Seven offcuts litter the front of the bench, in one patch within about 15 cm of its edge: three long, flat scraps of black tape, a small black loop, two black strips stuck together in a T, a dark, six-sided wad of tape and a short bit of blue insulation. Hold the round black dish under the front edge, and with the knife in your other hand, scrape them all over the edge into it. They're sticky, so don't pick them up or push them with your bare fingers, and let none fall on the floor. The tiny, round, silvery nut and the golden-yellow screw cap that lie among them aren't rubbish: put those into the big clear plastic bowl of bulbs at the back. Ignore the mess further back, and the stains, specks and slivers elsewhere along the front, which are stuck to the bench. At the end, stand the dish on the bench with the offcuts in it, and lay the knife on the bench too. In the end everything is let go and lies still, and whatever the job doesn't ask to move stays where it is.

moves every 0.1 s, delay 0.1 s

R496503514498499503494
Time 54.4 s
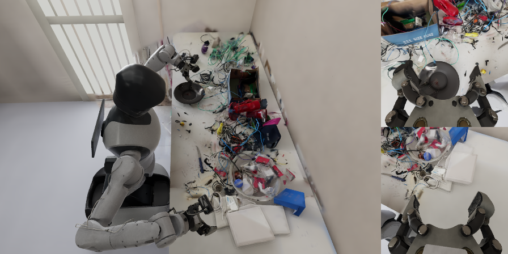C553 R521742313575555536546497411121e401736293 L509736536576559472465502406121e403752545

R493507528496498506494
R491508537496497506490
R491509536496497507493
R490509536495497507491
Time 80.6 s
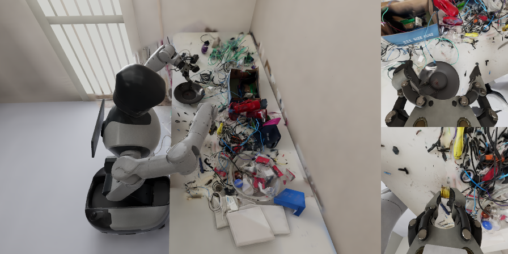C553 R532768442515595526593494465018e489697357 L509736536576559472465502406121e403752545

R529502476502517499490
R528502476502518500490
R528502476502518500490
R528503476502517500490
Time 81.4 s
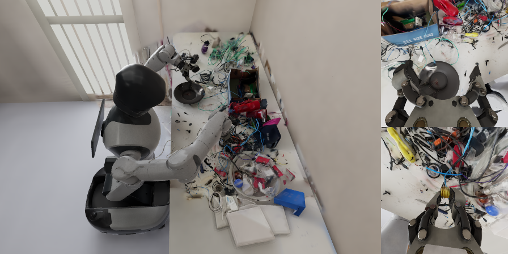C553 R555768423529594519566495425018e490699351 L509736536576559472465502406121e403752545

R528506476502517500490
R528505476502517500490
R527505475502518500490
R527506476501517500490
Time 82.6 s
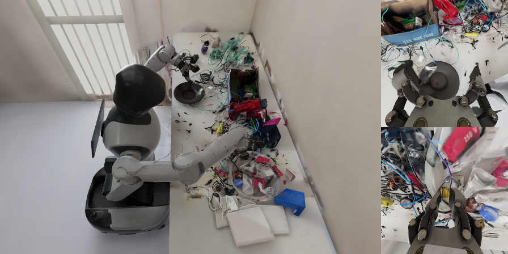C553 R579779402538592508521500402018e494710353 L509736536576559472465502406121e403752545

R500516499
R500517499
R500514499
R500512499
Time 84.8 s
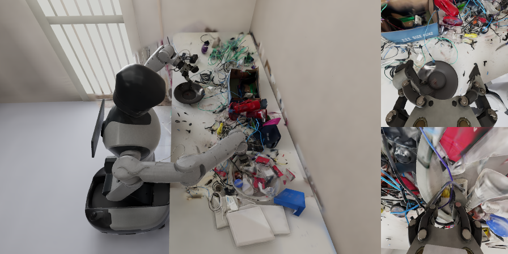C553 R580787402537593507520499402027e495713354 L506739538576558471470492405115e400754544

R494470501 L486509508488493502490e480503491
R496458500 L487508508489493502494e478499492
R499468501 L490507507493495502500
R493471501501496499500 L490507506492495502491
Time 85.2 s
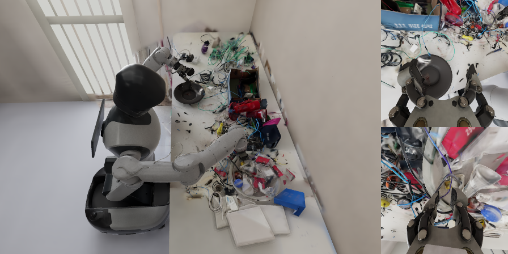C553 R578777402537593507520499402026e493708351 L501742541577555470479477405105e394757540

R485468500501492499500 L487508508488493502491
R487467499501492498500 L487509508489494502494e482500491
R485480498502488498500 L485510509488493502490e478497489
R480492498502483499500 L481513512485491504491
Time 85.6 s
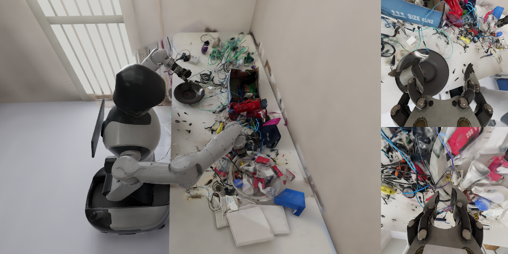C553 R572769402536592513534500406026e490703345 L495745543579552467488462408094e388759536

R477497497502482499500 L479514514483489504486
R478496497502481498500 L480513512483490503490
R478497497502481498500 L479513512483490503486e476495484
R478497496503482498500 L479514513483490503490e473489485
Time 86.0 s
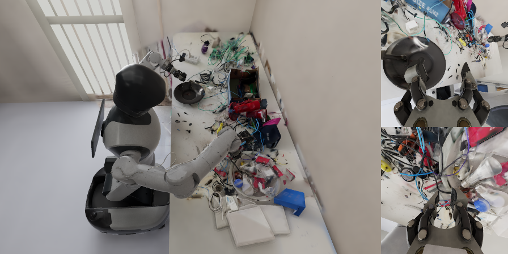C553 R562770402532591525559502419026e486703334 L487751548581547466502440420077e381760530

R478497497503482498500 L479516514483490505486
R479497496502481498500 L479515513483490504490
R478497497502481498500 L479513512483490503486
R478497497502482498500 L479513512483489503490e478485486
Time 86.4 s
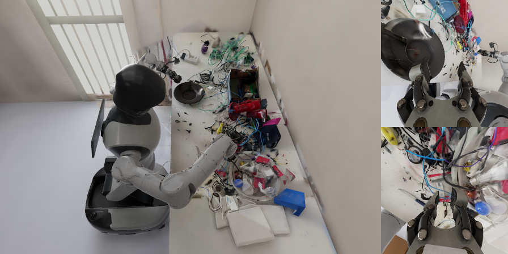C553 R553771402525590536579503439026e482704325 L479757553584544467516422439061e373757524

R479497497502482498500 L480513512483490504486e477479488
R479497497502482498500 L478517513483490506490
R479498496502481498500e491509483 L479516513483490504486
R479498497502481497500e491510484 L479515512483490503490e485485489
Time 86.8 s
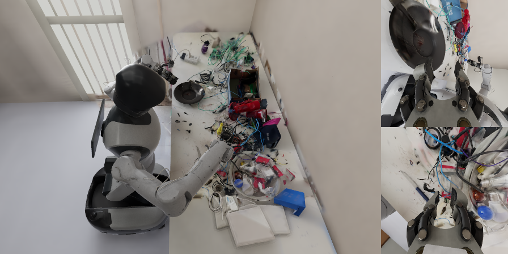C553 R543770402516588545593502464026e479706318 L470762558586540469528411463044e366753519

R476504496502482499500 L480519511483490503486e484481491
R473508497502482499500 L480526512484490505491
R472512496502482499500 L486532509489493503492
R471515496502482499500 L493534505494496501500
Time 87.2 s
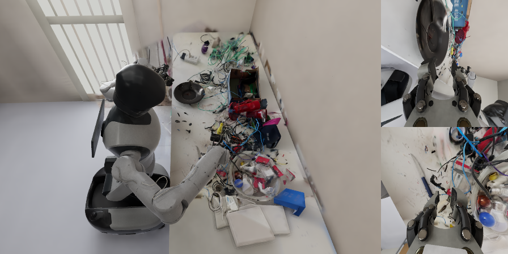C553 R532773401505586550600500490026e475710313 L463772561588537472534407486031e363749516

R483510497501491500500 L497521502496498501500e497490502
R486510497501494500500 L500518501e497487505
R484512497501492499500 L500523500
R482513497500491500500 L500524499
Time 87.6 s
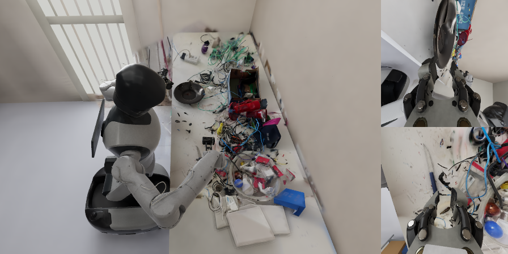C553 R524778401499585552600499505026e473713309 L463781562589537472535407489029e362749516

R490508498500495500500 L501513500
R493507498500497500500 L501505500
R492507498500496500500 Le498490504
R491507498500496500500 Le498488504
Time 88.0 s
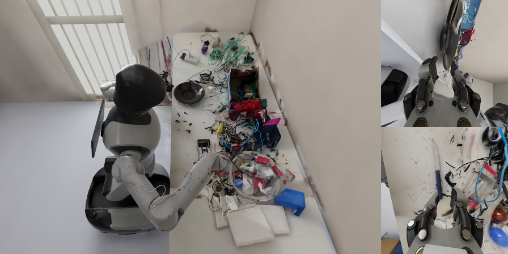C553 R520780401495585553599499512026e472715308 L463784562589536472535407489029e363749516

R493506498500497500500 L499502500
R495506498500497500500
R496505498
R496504498499498500500
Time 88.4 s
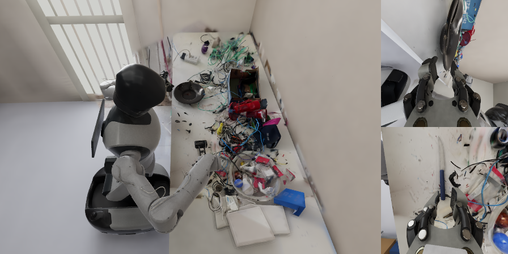C553 R517782400493585553599498516026e471716307 L463784562588537472536407489029e362747517

R496504498499497500500
R496504498 Le499491503
R497504498 Le499491503
R499502499
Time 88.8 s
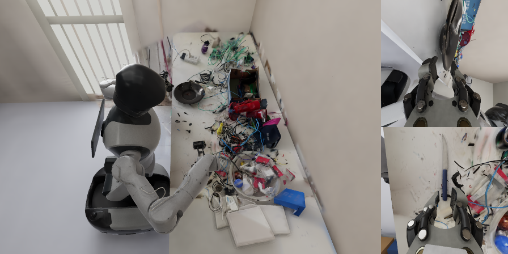C553 R515783400492585552598498518026e471716306 L463784562588537472536407489029e362745517

R501501499
R502501499
R502501499
R501501499
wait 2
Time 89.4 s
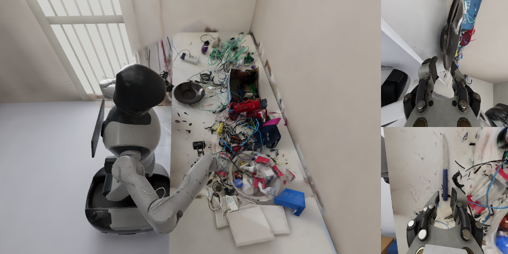C553 R516784400492585552598498518026e471717306 L463784562589537472535407489029e362745518

hold
R501511499 L508503498
R500521500 L515506495
R498517500 L512505494
R498514501 L511504495
R500514501 L512505496
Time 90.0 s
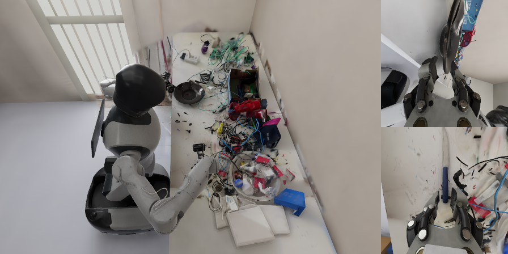C553 R516790400492585552598498518026e472719306 L467786561589537472536407490029e363746519

R499515500 L512504494
R499511500 L508503496
R500506501 L507503497
R500504501 L507503497
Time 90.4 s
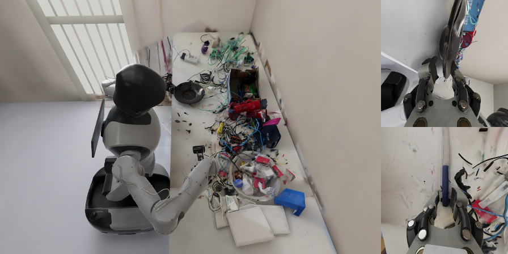C553 R515795400492585552598498518026e472721307 L471788560589537472535407490029e364747520

R500503501 L507502496
R500502500 L506502497
R500501500 L505502497
R500502500 L505502498
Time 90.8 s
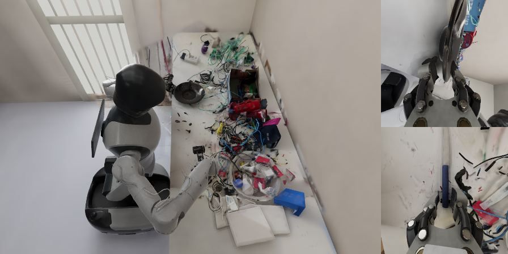C553 R516796400492585552598498518026e472721307 L473789559589537472535407490029e365748521

R500502501 L505502498
L505501498
L503501498
hold
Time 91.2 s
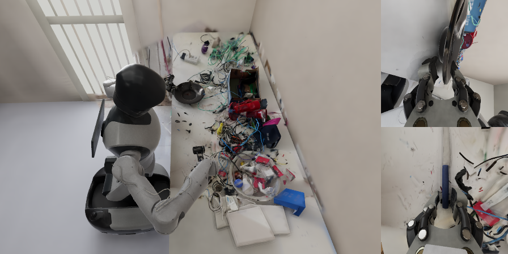C553 R515796400492585552598498518026e472721307 L475789558589537472535407490029e366748521

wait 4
R500501500
R500502500
R500502499
R500502499
R500502499
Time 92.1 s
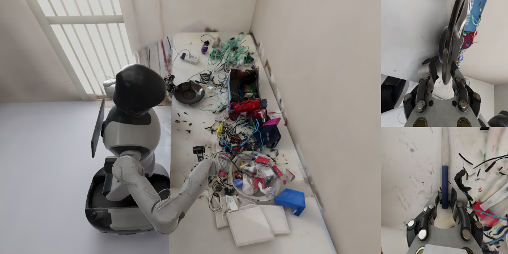C553 R516796400492585553598498518026e473722307 L475789558589537472535407489029e366748521

R499502499
R499502499
R499502499
R499502499
R499502499
R499502499
R499502499
R499502499
R499502499
R499502499
R499501499 L500500500500500500472
R499500499 L500500500500500500472
L500500500500500500484
L500500500500500500492
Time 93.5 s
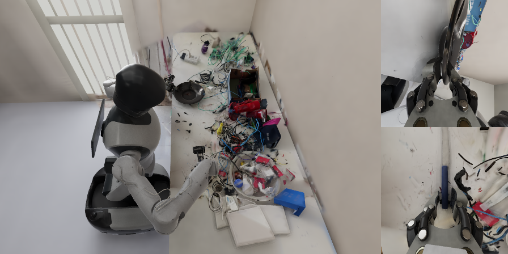C553 R516796400492585553598498518026e472722307 L475789558589537472535407489009e366748521

R499500499500500500474 L500500500500500500492
R499500499500500500474 L500500500500500500492
R499500499500500500485
R500500499500500500485
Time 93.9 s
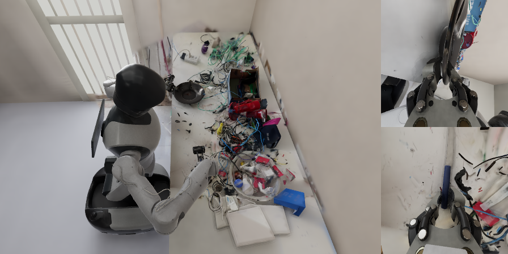C553 R516796400492585553598498518015e472722307 L475789558589537472535407489009e366748521

R500500499500500500485
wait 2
R499494507 L500496500
R498488513 L500492500
R499489512 L500493500
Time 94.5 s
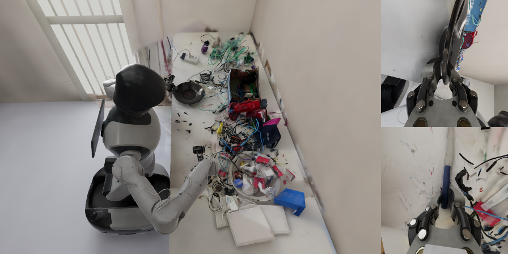C553 R514795402491585552598500517015e473721307 L475789558588538472536407489009e365748521

R501478514 L500485500
R500467519 L500476500
R502473516 L500481500
R503488507 L500492500
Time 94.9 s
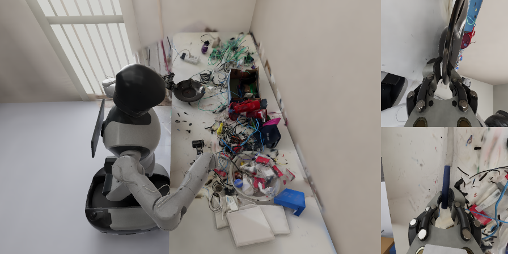C553 R514787407491585552598499518015e475718309 L475783558588538472536407489009e365746521

R502496502 L499498500
R502496502 L500498500
R502496501 L500498500
R502497501 L500498500
R501498501 L500498500
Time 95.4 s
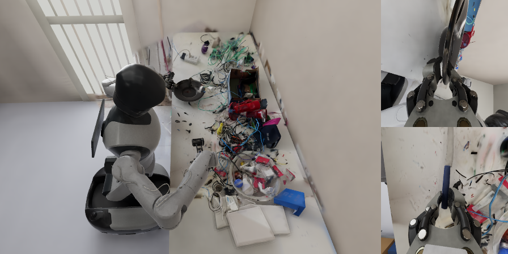C553 R514787407492585552598499518015e475717310 L475783558588537472536407489009e364746521

hold
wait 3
R501499514501498501490 L486500494
R502499527502495501490 L473501489
R501501534503494501490 L467503487501499501492
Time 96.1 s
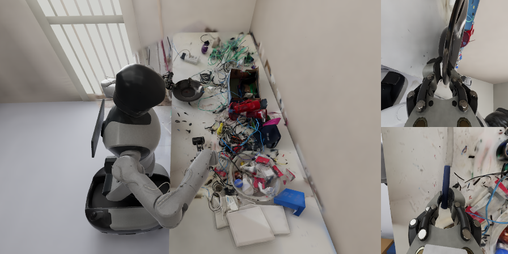C553 R515785412491584554598498520015e478716314 L470782556589537472535407490009e362745517

R499504534502494502490 L467502487
R499504533502494501490 L467502486
R499504534503494501490 L467502487500499502492
R500505533502493502490 L467503487
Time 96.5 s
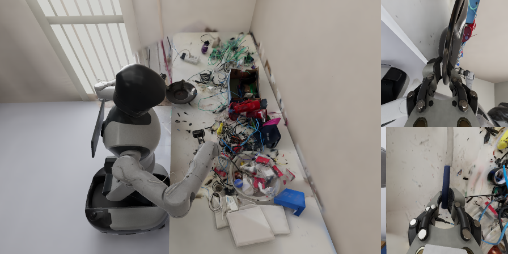C553 R516785428485581556596498529015e486717325 L454783549588538473536407489009e355742504

R500506533502493502490 L467502487
R500507534503494502490 L467503487e492497471
R499508534502494502490 L468502487500499501492e493496471
R499508534502494501490 L468502487
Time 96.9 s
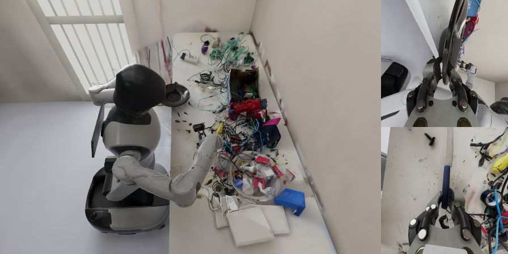C553 R517786439480580557593498536015e491719335 L443783545588538473537408489009e352739495

R499508534503494501490 L467502487500499502492
R499509533503494502490 L467502487
R500509533502495502490 L467501487
R498507521501497501490 L467502488500498501492
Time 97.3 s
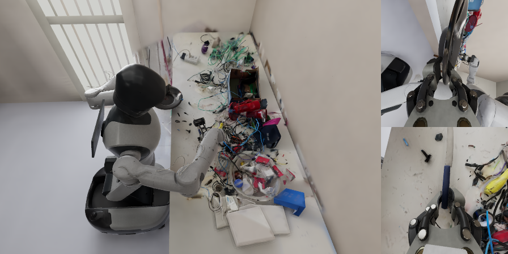C553 R518788453475577558590497543015e495722345 L429784539588540473538408489009e350736484

R497505508 L467502488
R499503500 L467502487
R499503499 L467502488500499501492e499484484
R498503500 L468504488e499482488
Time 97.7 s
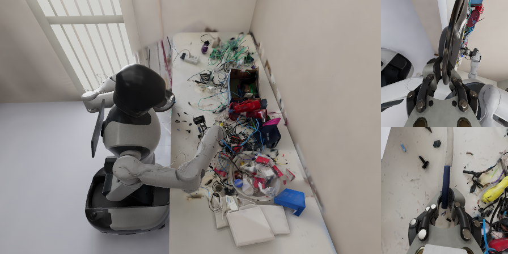C553 R517789455474577558590497544015e496723349 L416784533588540474538408488009e349732477

R498503500 L467507486
R499502499 L475518487499500501492
L482528488498502502492
L492533489498503501492
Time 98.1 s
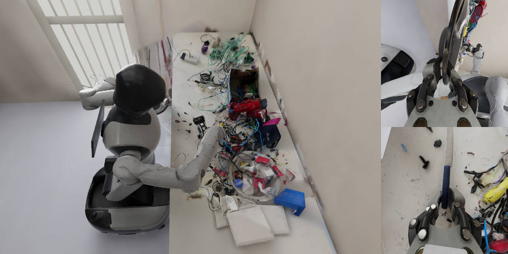C553 R517789455474577558590497544015e496723349 L406790528587541474539409487009e349727476

L497535491498503500492
L501536492499503499492
L502536493499504499492
L502535493499504499492
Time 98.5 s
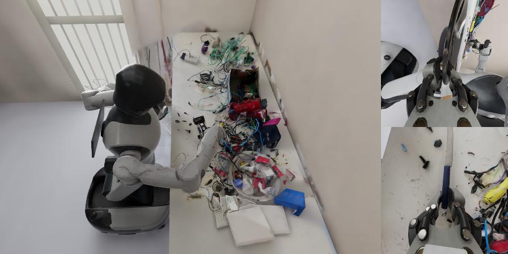C553 R517789455474577558590498544015e496723349 L405804525586541469538409486009e349734480

L501536493499504499492
L505534490498504499492e503514519
L509533487497506499492e504512520
L517525482497508500492
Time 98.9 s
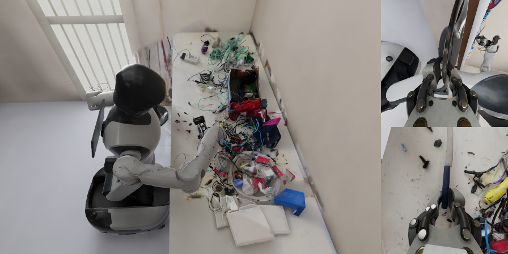C553 R517789455474577558590498544015e496723349 L407818522584539462535408484009e351740486

L524517480497509500492
L530508480496509499492
L531503480496509498492e502499520
L531501479497509498492e502496523
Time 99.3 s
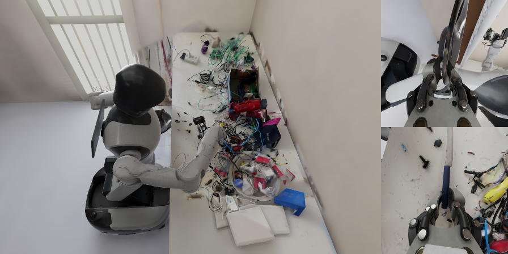C553 R517789455474577558590498544015e496723349 L418822515580536452532407484009e352744491

L528502476496511500492
L529502477496510500492
L531501479497509499492
L531501479497510499492e508505523
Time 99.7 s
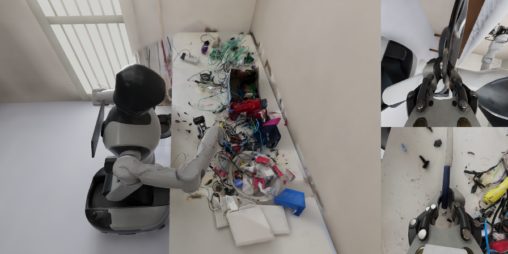C553 R517789455474577558590498544015e496723349 L431823505572533438530406484009e355746500

L531501478497510499492e510505528
L529501477496510499492
L529501477496510499492
L529501476497510499492
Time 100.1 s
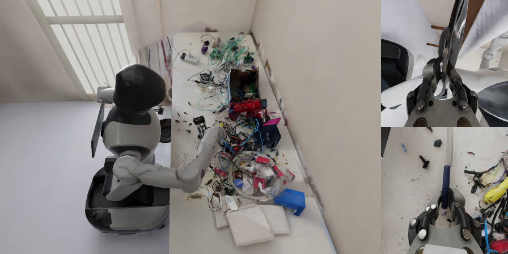C553 R517789455474577558590498544015e496723349 L443824497563529428527405485009e359750508

L528500475497510499492e515510523
L523499474497508499492e514507521
L516499476498507499492
L511499479498506500492
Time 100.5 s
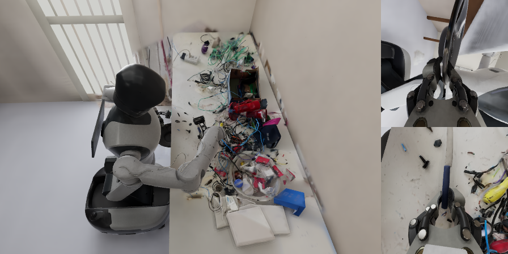C553 R517789455474577558590498544015e496723349 L451824489556526421524404486009e363753514

L508499489499504500492
L506500490
L506500489500503500492
L506499488499503500492e505503506
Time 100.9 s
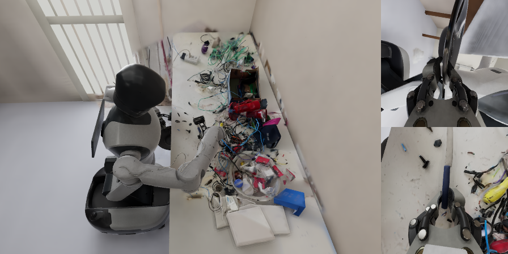C553 R517789455474577558590498544015e496723349 L454823484552525419524404486009e365755515

L505499491
Re500495502 L503500492499502500492
Re500495502 L503500493
L503501494500502500492
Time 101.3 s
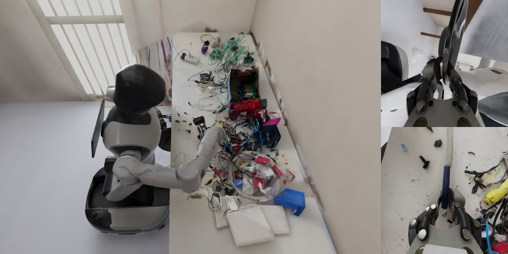C553 R517790454473577558590498544015e496723349 L456823482551524417523404486009e367756516

R500498501 L502501494
R500498501 L503500495500502500492
L502500495
L501500497
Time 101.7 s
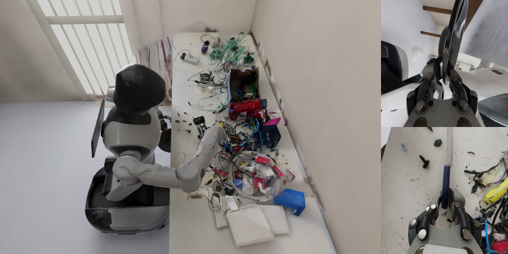C553 R517789455474577558590498544015e496722349 L457823480549524416523404486009e367757517

L500500497
hold
hold
hold
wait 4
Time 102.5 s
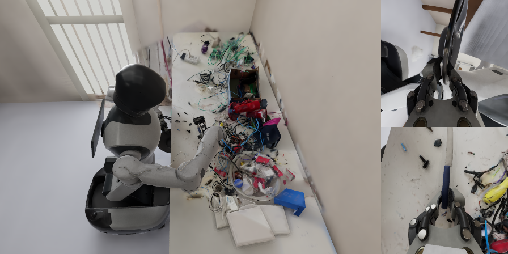C553 R517789455474577558590498544015e496722350 L457823479549524416523404486009e368757517

R501506500496500499490
R502510500492500497490
R503511501492500496490
R503508501493500497490
R502505500496500498490
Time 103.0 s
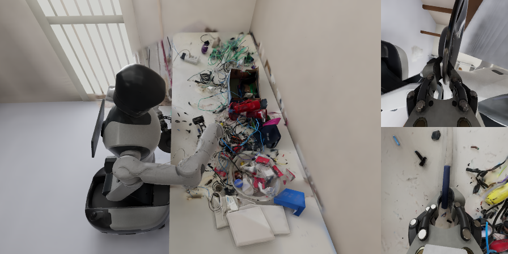C553 R517794455477583550590499544015e496720354 L457823479549524416523404486009e368757517

R501503500498500498490
R500505498498500499490
R499506498497500499490
R499506498497500499490
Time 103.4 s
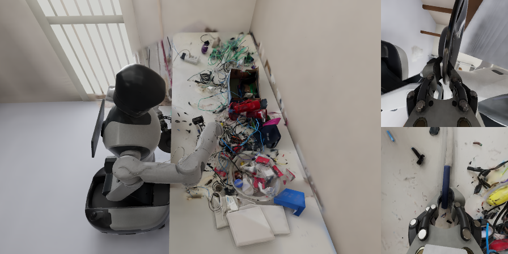C553 R517795455478585548590499544015e496720355 L457823479549524416523404486009e368757517

R499505499
R500503499
R500502499
R500502499
R500502499
R500502499
R500502499
R500502499
R500502499
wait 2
R489501496
R479501492
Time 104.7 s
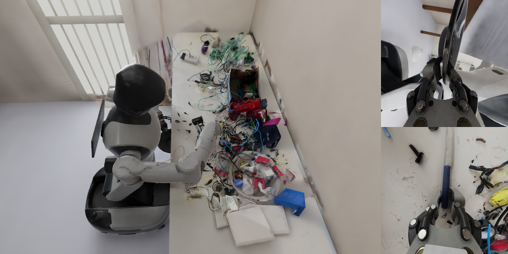C553 R515796454479586547590499543015e496719354 L457823479549524416523404486009e368757517

R474500490
R475500489
R475499489
R474499489
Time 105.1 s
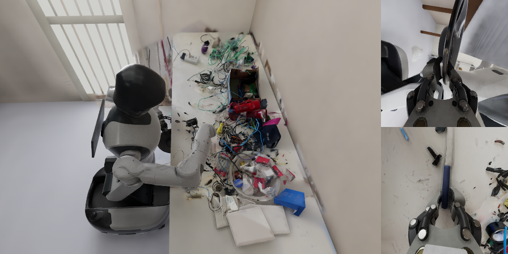C553 R504796451479586547590499544015e495718348 L457823479549524416523404486009e368757517

R474499489
R474499489
R475499489
R475499489
